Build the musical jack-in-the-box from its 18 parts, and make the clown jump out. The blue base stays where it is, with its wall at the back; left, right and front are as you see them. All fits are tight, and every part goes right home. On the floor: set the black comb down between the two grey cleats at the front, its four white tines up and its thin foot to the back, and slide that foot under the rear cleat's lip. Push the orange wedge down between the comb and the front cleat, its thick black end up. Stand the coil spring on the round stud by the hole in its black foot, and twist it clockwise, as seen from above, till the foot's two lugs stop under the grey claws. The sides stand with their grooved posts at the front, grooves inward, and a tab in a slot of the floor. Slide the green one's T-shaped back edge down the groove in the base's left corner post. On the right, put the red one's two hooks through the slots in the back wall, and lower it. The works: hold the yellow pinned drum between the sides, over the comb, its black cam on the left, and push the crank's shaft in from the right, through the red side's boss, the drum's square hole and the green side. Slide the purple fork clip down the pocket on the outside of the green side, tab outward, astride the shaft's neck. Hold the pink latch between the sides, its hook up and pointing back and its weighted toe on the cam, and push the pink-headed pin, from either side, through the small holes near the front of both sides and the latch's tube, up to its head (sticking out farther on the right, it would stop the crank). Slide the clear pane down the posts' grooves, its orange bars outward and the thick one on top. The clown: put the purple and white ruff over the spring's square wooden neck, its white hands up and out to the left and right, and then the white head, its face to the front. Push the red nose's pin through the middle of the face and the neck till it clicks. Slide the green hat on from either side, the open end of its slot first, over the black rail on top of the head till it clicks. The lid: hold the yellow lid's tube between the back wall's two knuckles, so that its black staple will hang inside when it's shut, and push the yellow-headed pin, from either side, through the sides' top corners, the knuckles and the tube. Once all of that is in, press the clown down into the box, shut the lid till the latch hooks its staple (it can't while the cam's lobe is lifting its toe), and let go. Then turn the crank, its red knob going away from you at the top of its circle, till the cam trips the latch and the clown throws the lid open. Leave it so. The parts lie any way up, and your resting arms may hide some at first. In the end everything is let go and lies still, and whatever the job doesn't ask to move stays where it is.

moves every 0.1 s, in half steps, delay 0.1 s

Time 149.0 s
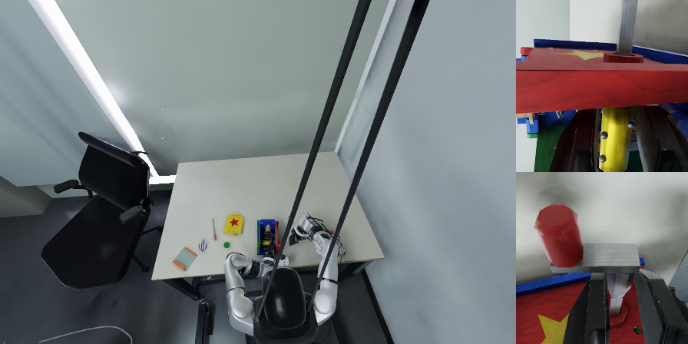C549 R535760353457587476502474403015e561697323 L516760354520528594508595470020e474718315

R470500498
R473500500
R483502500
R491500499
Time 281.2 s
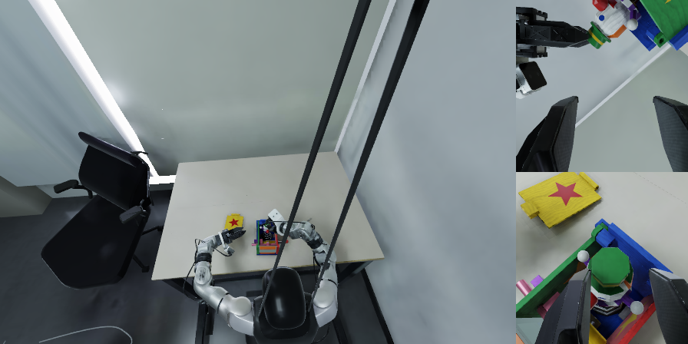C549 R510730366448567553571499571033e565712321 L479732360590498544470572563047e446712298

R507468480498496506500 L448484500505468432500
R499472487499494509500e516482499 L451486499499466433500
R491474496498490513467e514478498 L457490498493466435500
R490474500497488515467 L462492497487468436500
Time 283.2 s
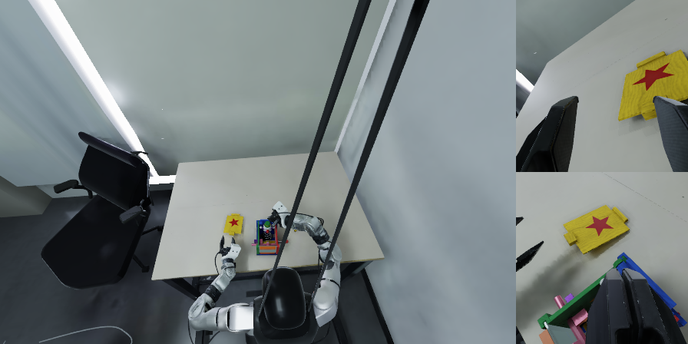C549 R508719367429556542559515579000e568705321 L459749358489513598585552503048e442728274

L499544504464506437500
L495548506466506438500
L495540506473506446500
L495532506480506456500
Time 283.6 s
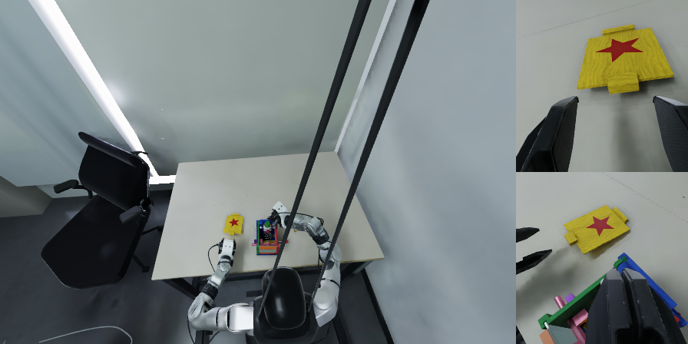C549 R508719367429556542559515579000e568705321 L459757359501537593598516493048e442728275

L498518503489504475500
L500508500495502489500
hold
hold
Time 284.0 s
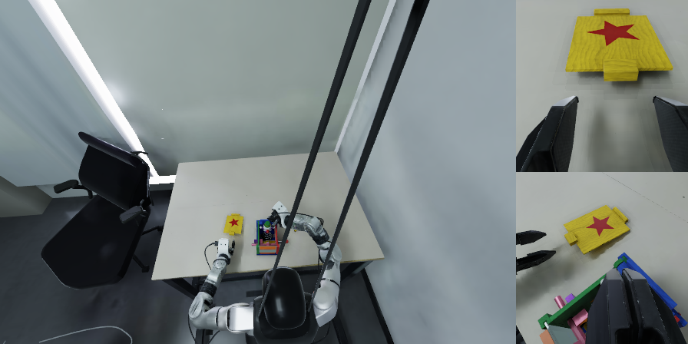C549 R508719367429556542559515579000e568705321 L459761360508542590600500491048e443728275

hold
hold
hold
hold
hold
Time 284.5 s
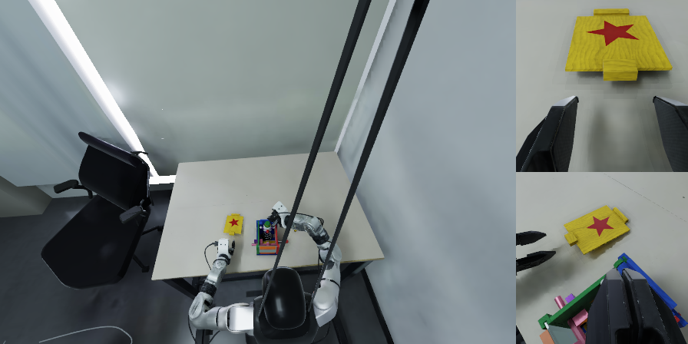C549 R508719367429556542559515579000e568705321 L459761360508542590600499491048e443728275

hold
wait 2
L500508517
L504516535502498501500
L504524545502494501500
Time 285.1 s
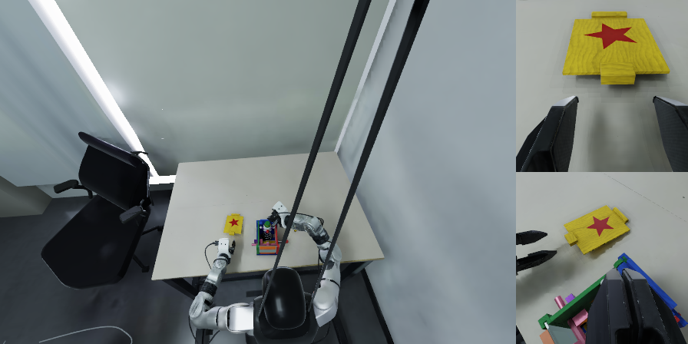C549 R508719367429556542559515579000e568705321 L459760361509541591600499491048e443729277

L505532544499494502500
L503524527
L497514510
L499510504
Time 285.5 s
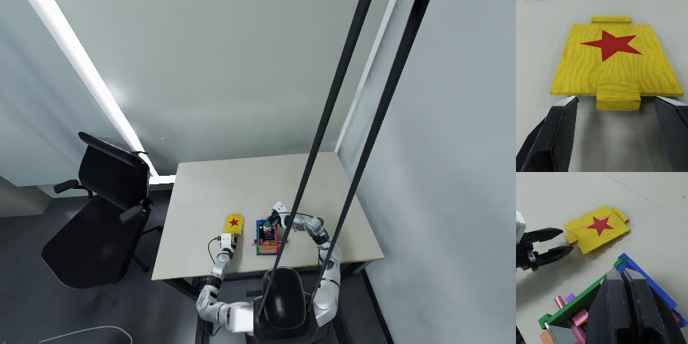C549 R508719367429556542559515579000e568705321 L460764368507541591600499493048e447733283

L503508512
L505506511
L503502507
L503500502500502500464
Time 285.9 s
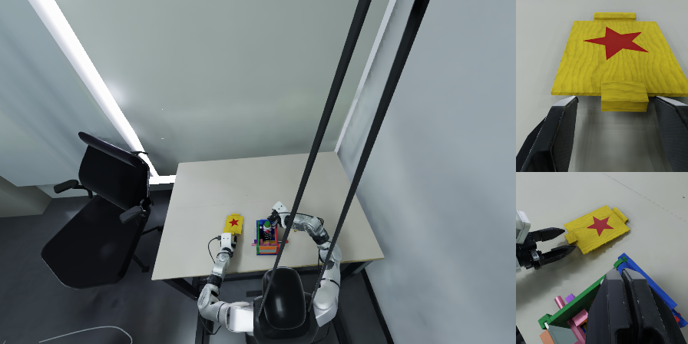C549 R508719367429556542559515579000e568705321 L460765369506542591600499494048e448733284

L505500504500502500464
L505500504502502501478
L503500502502500501486
L504498501500500500486
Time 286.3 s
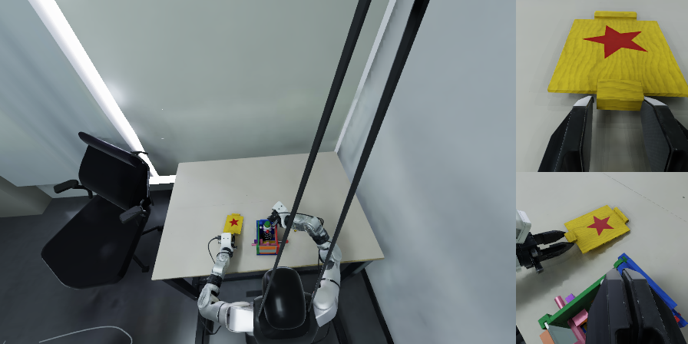C549 R508719367429556542559515579000e568705321 L460765369506542591600499494028e448733284

L504500501500500500486
L504492501
L502484501
L502470501
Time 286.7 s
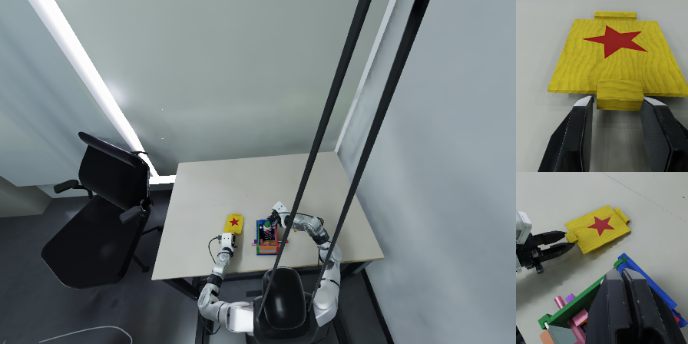C549 R508719367429556542559515579000e568705321 L461765369506542591600500493028e448733284

L497460500
L496452502
L499448502
L499462502
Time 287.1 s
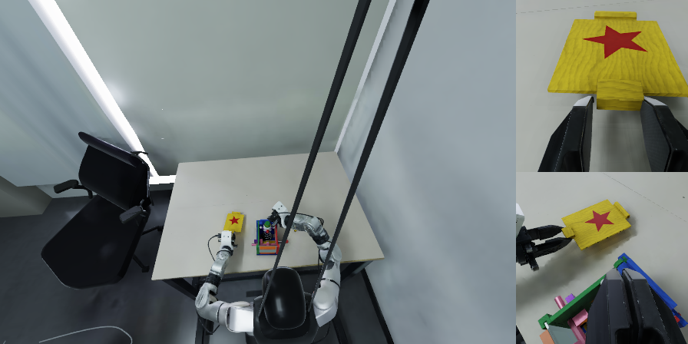C549 R508719367429556542559515579000e568705321 L461759369507542591600501492028e446731284

L499480502
L497492500
L494492501
L496492502
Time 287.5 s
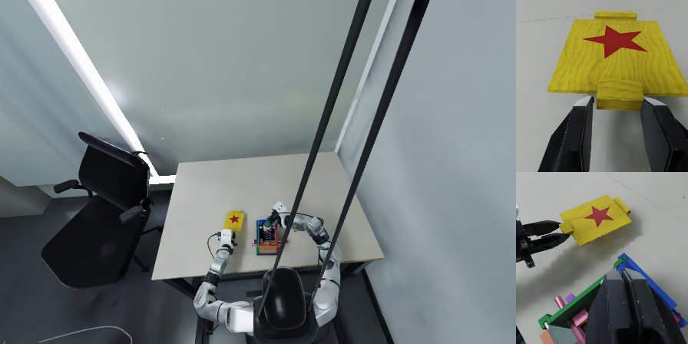C549 R508719367429556542559515579000e568705321 L461756369507542590600500492028e445729284

L494494501
L496496502
L497496500
hold
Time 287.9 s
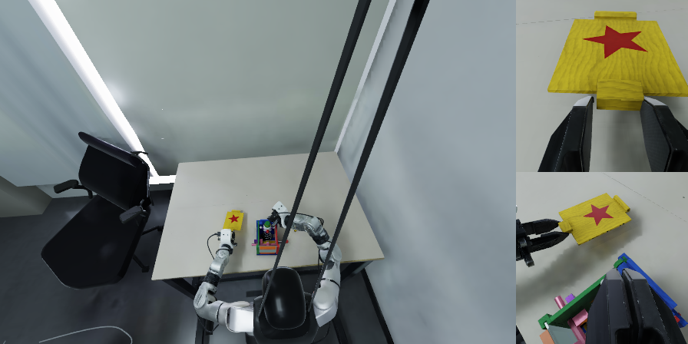C549 R508719367429556542559515579000e568705321 L461756370507542591600500493028e445729284

hold
hold
hold
R495494504 L501482498
R488490506499498504500 L502464497
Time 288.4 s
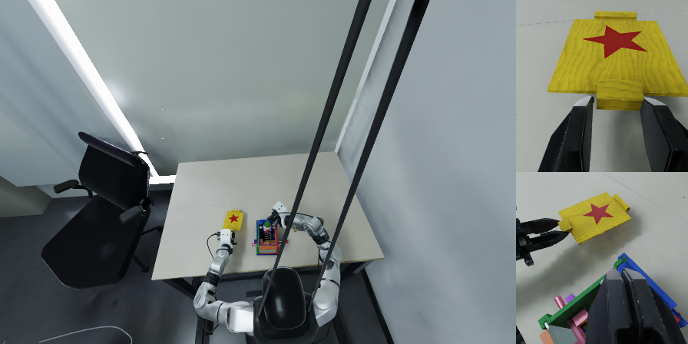C549 R507719367429556542559515579000e568705321 L460755370506541591600500493028e445729284

R481484513499494509500 L507440493
R477482518497492510500 L512426494500504500490
R482486514498494506500 L510440493
R485490517497494510500 L513442492498520499490
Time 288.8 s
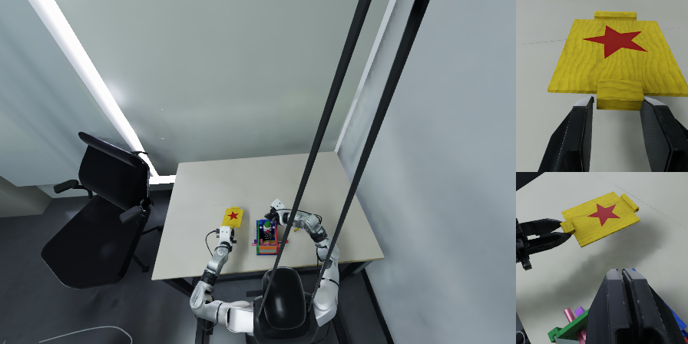C549 R504715369424552539555520581000e565703322 L461744369507541591600501492028e442724284

R478488516495490516500 L513436492498534499490
R473488520496486519500 L513434492498544499490
R472490522498486520500 L513446492500546497490
R472498524497488518500 L509462491498544499490
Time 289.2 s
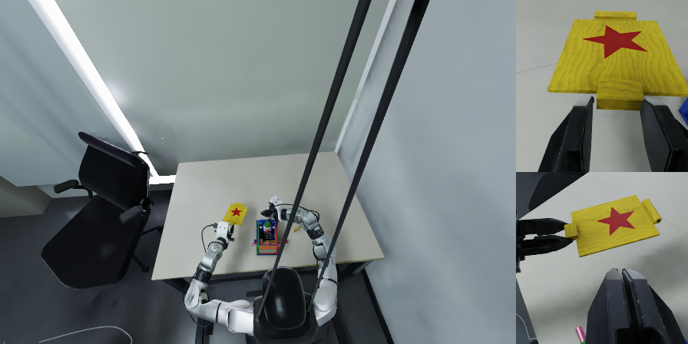C549 R499713371416545531546528584000e561702324 L464733368525540588596501472028e440716285

R468498526498490516500 L506468495499544502490
R472498522497492510500 L508472496496544502490
R482500521500496507500 L509474494496544502490
R495502514 L509476494496540502490
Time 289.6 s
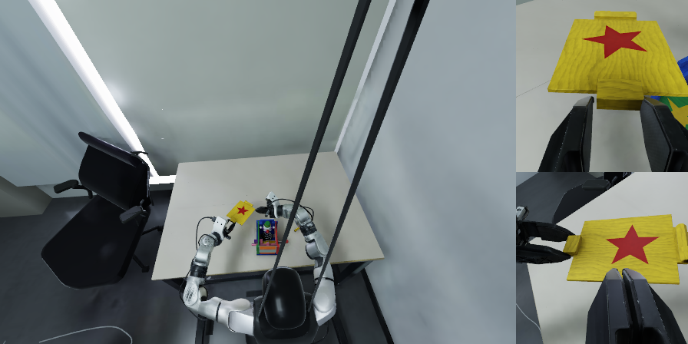C549 R493712374410536524537534586000e554700325 L467724367550539577584500446028e440711287

R501504508 L511480495496534502490
R503500502 L510480497497526500490
L505488496497518500490
L504492498497512500490
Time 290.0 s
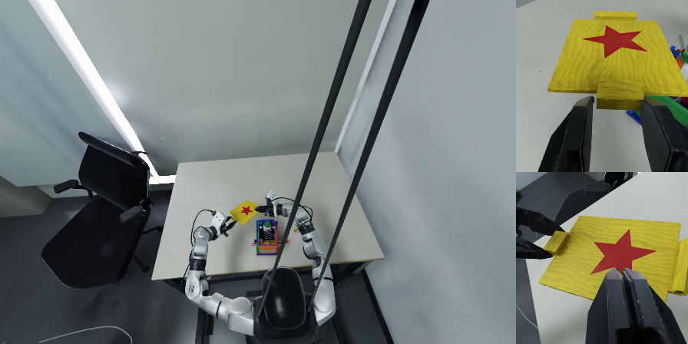C549 R492712376409534524536535586000e552699325 L470718366565539566571500430028e441708292

L504492501497510500490
L507490500497508500490
L504492501497508500490
L506492499497508500490
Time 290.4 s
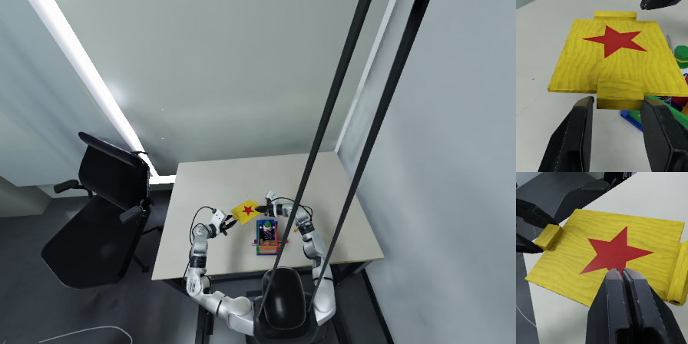C549 R493713376410535524537534587000e552699325 L471715366569539561566500425028e442707294

L504492501498508499490
hold
hold
hold
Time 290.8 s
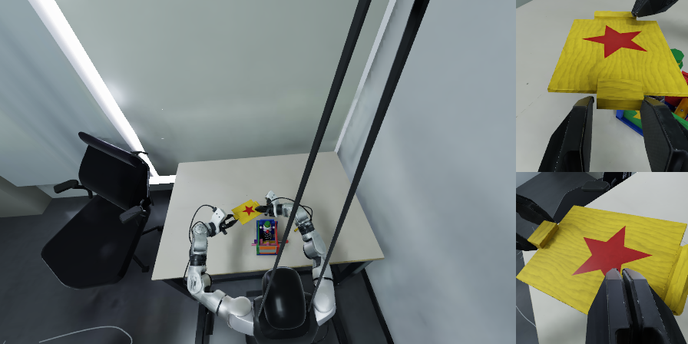C549 R493713376410535525537534587000e552699325 L471714365571539558563500423028e443706295

hold
hold
hold
hold
